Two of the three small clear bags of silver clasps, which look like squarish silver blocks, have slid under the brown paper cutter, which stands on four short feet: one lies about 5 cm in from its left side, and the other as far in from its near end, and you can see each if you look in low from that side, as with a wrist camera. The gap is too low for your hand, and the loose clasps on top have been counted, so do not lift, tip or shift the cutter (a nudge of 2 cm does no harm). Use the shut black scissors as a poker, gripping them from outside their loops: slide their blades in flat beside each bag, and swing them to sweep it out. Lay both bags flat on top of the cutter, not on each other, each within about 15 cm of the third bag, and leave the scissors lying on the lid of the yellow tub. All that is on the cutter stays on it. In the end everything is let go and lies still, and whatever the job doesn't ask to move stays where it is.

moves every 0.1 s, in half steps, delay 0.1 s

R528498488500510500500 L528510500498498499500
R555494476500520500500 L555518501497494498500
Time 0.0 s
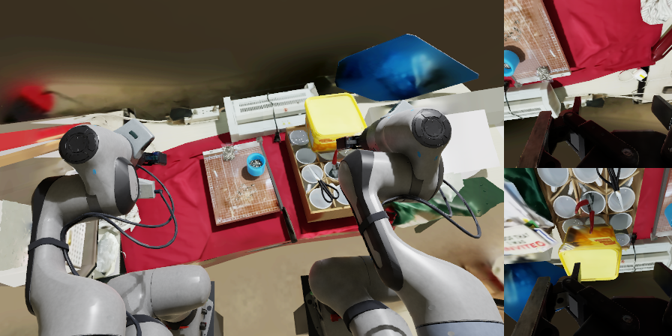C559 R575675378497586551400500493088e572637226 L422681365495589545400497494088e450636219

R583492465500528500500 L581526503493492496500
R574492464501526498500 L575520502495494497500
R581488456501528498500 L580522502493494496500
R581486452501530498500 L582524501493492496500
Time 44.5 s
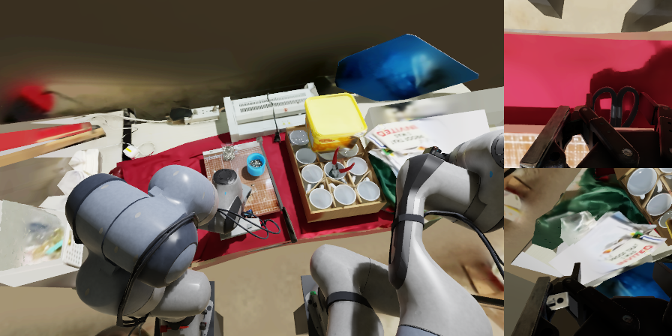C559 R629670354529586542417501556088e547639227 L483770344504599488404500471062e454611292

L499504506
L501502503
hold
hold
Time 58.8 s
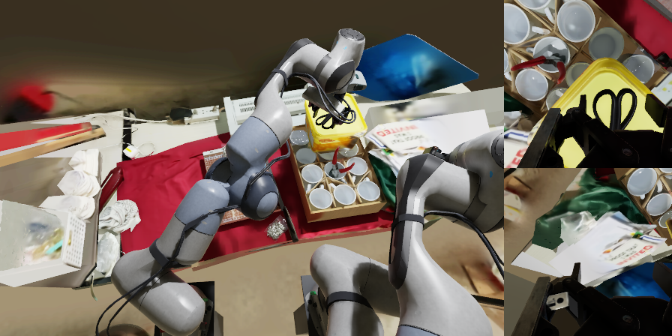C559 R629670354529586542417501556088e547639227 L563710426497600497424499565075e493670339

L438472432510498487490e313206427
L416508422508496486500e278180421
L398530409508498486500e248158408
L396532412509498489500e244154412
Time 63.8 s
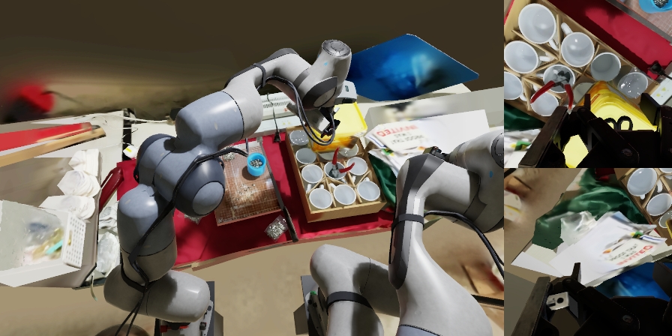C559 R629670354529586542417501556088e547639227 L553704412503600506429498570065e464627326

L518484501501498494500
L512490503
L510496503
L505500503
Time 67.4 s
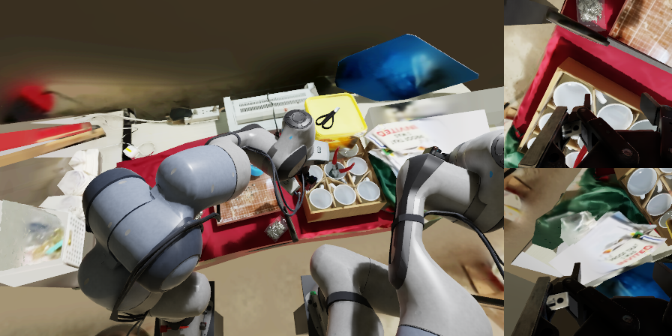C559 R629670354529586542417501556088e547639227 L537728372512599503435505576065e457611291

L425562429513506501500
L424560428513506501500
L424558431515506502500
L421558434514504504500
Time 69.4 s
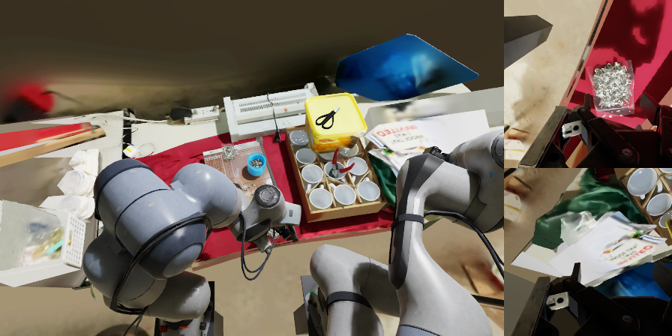C559 R629670354529586542417501556088e547639227 L520766346513599510440500580065e458613298

L488512489
L491508488
L490504490
L490504490
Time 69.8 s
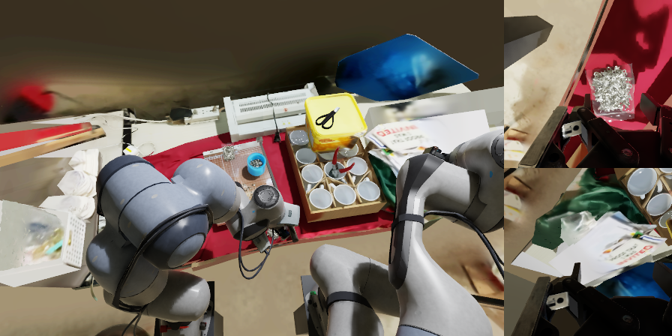C559 R629670354529586542417501556088e547639227 L520767346513599510440500580065e458613301

L487504490
L487504490
L489504491
L491502495
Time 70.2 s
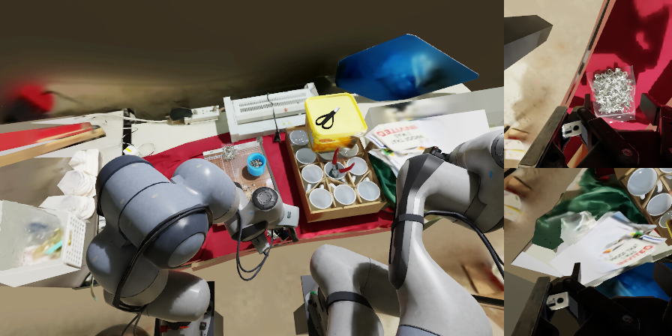C559 R629670354529586542417501556088e547639227 L520767345514599510441500581065e458613301

L496498500
L499496502
L499496502
L499496502
L499496502
L499496502
L499496502
L499496502
L499496502
L499496502
L498504503501496498500
L498510503501494498500
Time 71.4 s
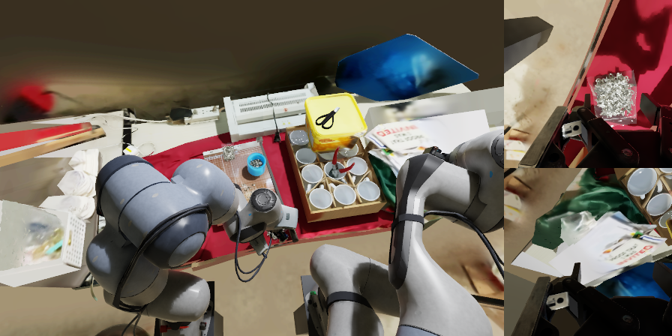C559 R629670354529586542417501556088e547639227 L519768344514599510441500581065e458613301

L498516503500492500500
L500520500500492500500
L505524496
L507528495
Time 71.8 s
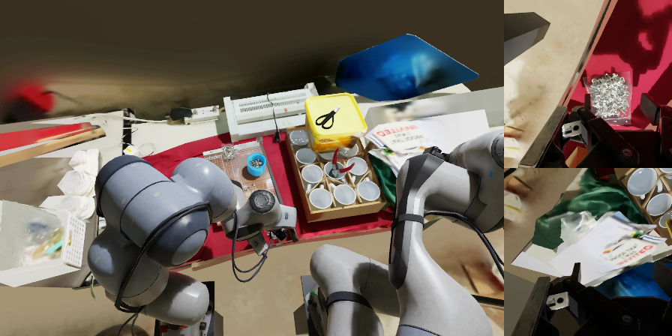C559 R629670354529586542417501556088e547639227 L518768345514598513437499578065e458614301

L506528497
L505528499
L507526500
L506526501
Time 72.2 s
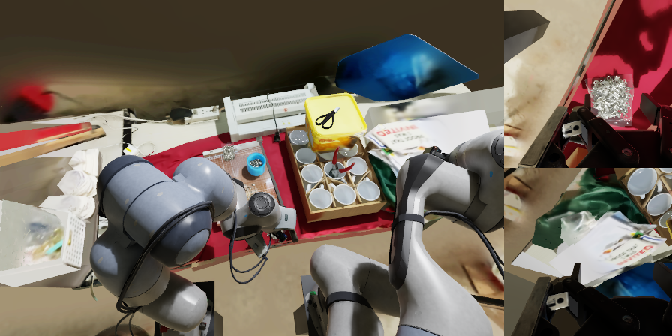C559 R629670354529586542417501556088e547639227 L518769345514598513437499577065e459614301

L508524502495502501460
L508524502495502501460
L507522500495502501460
L504518500496502502460
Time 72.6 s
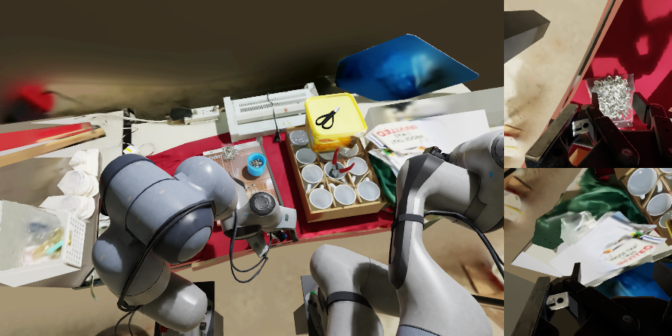C559 R629670354529586542417501556088e547639227 L519770345514598512437500578033e460614303

L500514500497500501467
L495512497497500501475
L492516493496498502486
L490518490495500504500
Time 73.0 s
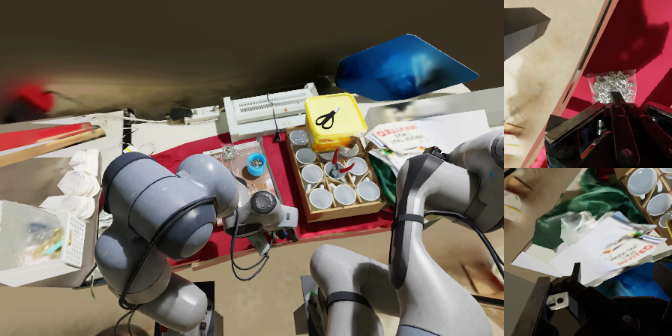C559 R629670354529586542417501556088e547639227 L520770346515598513437500578000e460615304

L490516490
L490514490
L490514490
L490514490
L490514490
L490514490
L490514490
L490514490
L490514490
L490514490
L490514490
L490514490
L490514490
L490514490
L490514490
L490514490
L490514490
L490514490
L490514490
L490502490496500502520
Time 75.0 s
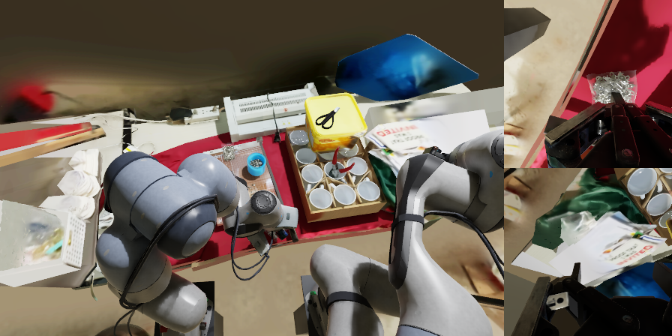C559 R629670354529586542417501556088e547639227 L520770346515598513437500578000e460615304

L490492490496500502520
L486490488491502511540
L479492484484504521540
L478494485486506520540
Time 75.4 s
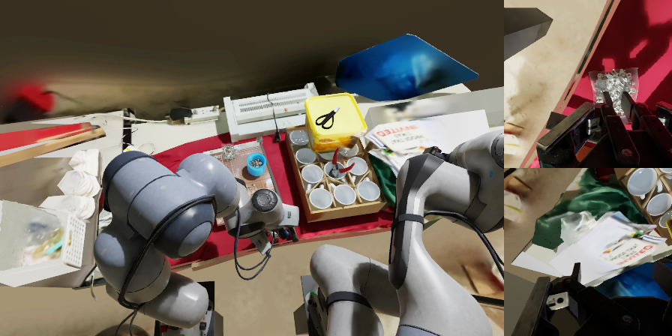C559 R629670354529586542417501556088e547639227 L521769346514599510437501577025e460615304

L478492490492504514534
L480492498498504508521
L483490502500502504508
L485490503
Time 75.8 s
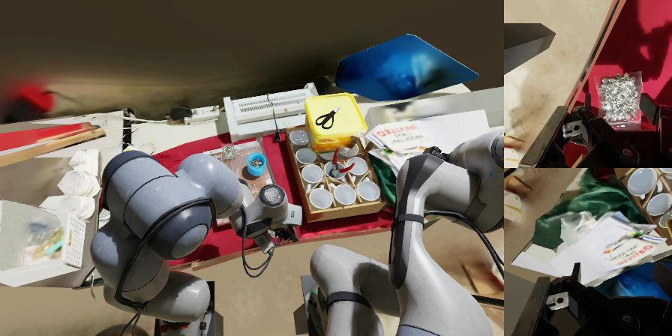C559 R629670354529586542417501556088e547639227 L520770344508600505438501578065e459615304

L487490502
L486490504
L489488503
L491488504
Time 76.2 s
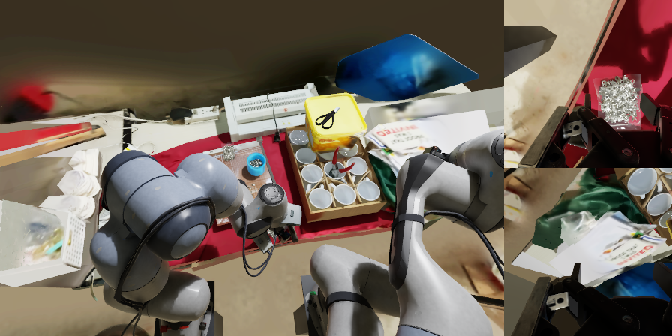C559 R629670354529586542417501556088e547639227 L519770344508600503438502579065e459615304

L491490504
L492492502
L493494500
L495498497
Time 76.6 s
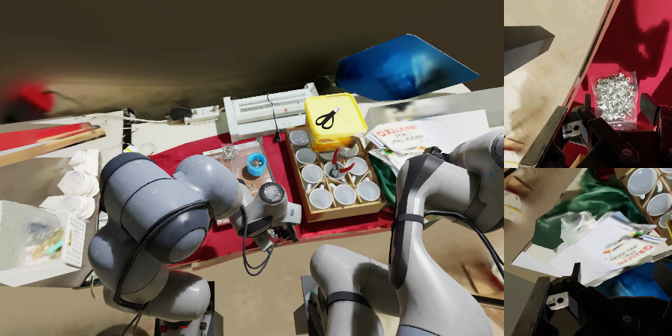C559 R629670354529586542417501556088e547639227 L519768345507600505439501579065e458614302

L496500495
L499502495
L502502497
L504502498
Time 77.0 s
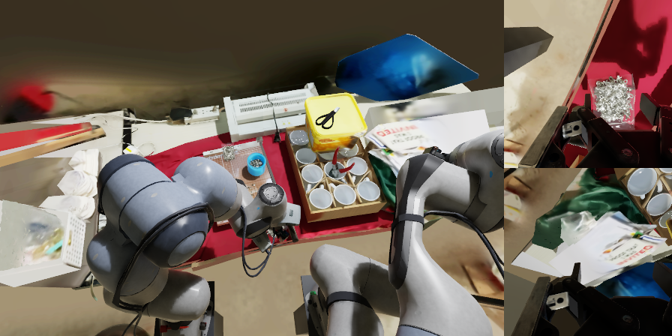C559 R629670354529586542417501556088e547639227 L518768344506600505439500579065e458614301

L505502499
L504502500
L504502500
L504502500
L505502499
L504502500
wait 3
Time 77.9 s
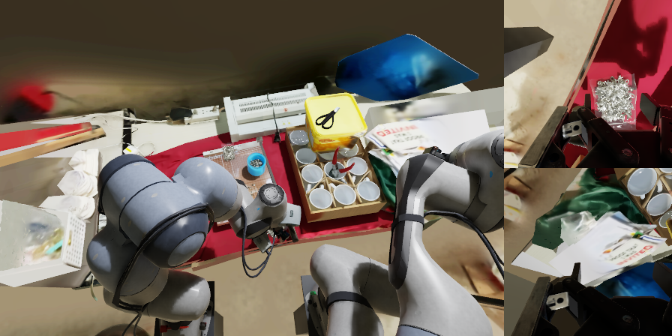C559 R629670354529586542417501556088e547639227 L518768344507600505439500579065e458614301

hold
hold
hold
hold
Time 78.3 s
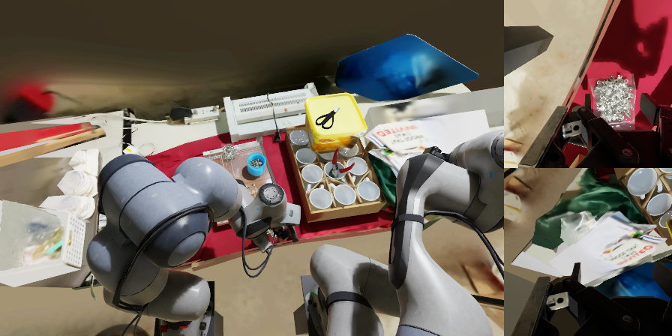C559 R629670354529586542417501556088e547639227 L518768344507600505438500579065e458614301

L502510501
L501516503500498500500
L502522504500496500500
L505524503
L506526501
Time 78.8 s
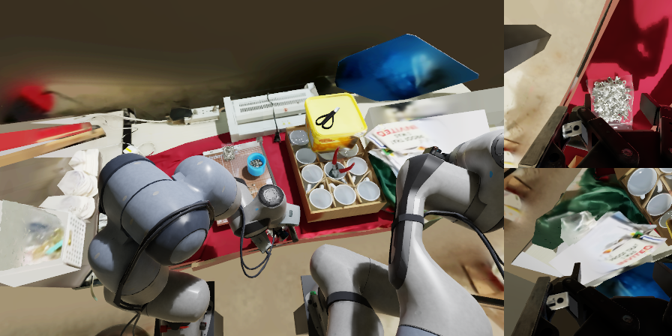C559 R629670354529586542417501556088e547639227 L517769345506600507437499578065e459614302

L510526503
L509522505
L510518506
L511514504
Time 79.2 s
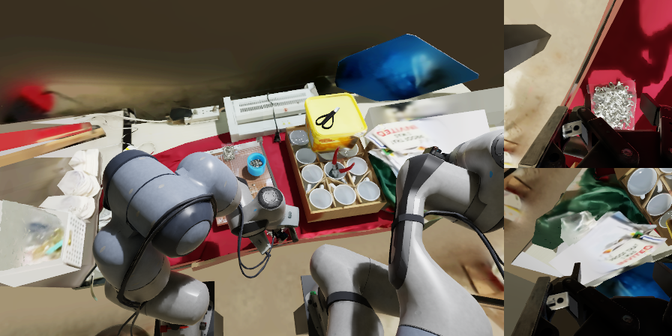C559 R629670354529586542417501556088e547639227 L517772345506600506436499577065e459615305

L510510506
L509508505
L509506505
L509506505
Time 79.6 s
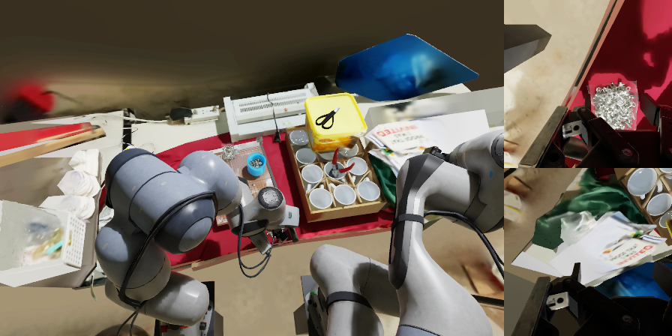C559 R629670354529586542417501556088e547639227 L517773345506600506436499577065e460616307

L507506504498500499460
L505506503498500499460
L502504501498500499460
L501504498498500499460
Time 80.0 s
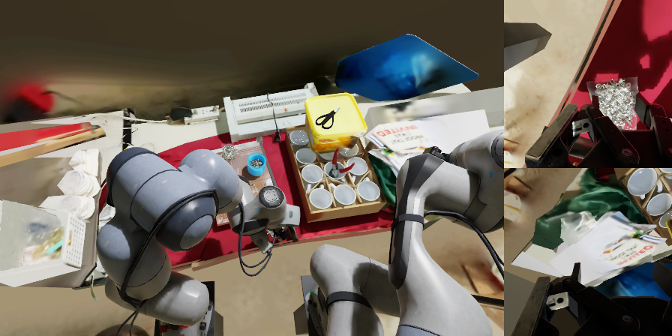C559 R629670354529586542417501556088e547639227 L518773346507600506436499577045e460616307

L500500500500500500460
L500500500500500500460
L500500500500500500460
hold
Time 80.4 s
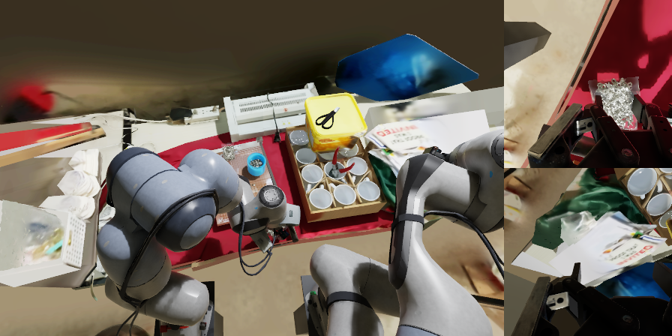C559 R629670354529586542417501556088e547639227 L519773346507600507436499577041e460616307

L500454500
L500408500
L487376511502500501490e480454313
L461352524506498506490e475454275
L428366544509486508490e476462293
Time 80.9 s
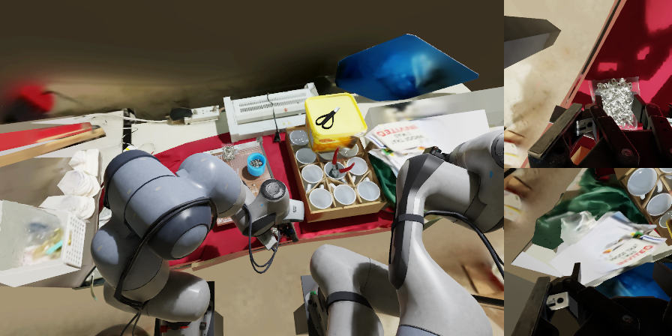C559 R629670354529586542417501556088e547639227 L522767346510600501435506576041e459614302

L417388561515476506490
L420424558513474505490
L411462555507470504490
L409486554501466503490
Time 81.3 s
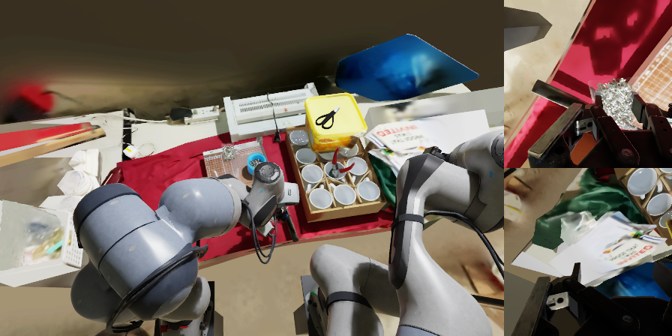C559 R629670354529586542417501556088e547639227 L515752355508599507428501569041e456610283

L411494555499464502490
L412492558499462502490
L415492560499462502490
L420492558498464503490
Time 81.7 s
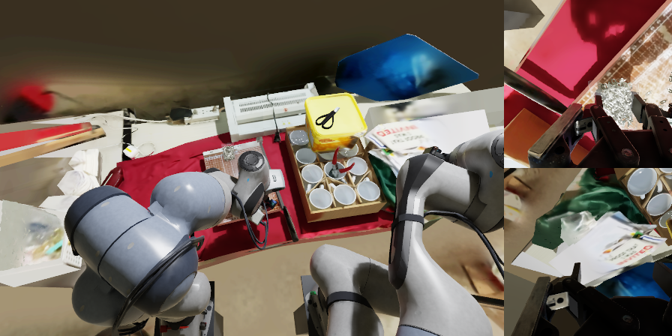C559 R629670354529586542417501556088e547639227 L503751364506599508416501555041e455610284

L423492562498464503490
L426494564498464503490
L431496564497464501490
L432496567497464501490
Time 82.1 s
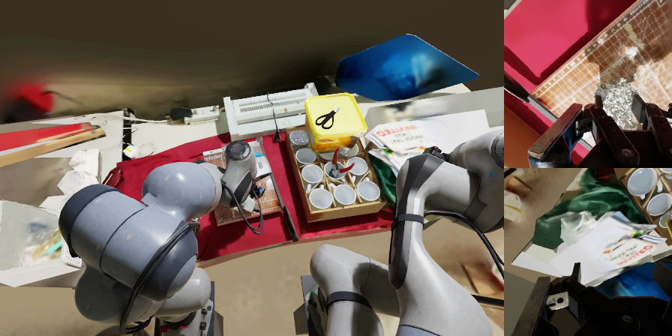C559 R629670354529586542417501556088e547639227 L491751375503599510407499536041e453610288

L431496569496464500490
L432496567496466500490
L432496567496464500490
L432496567497464501490
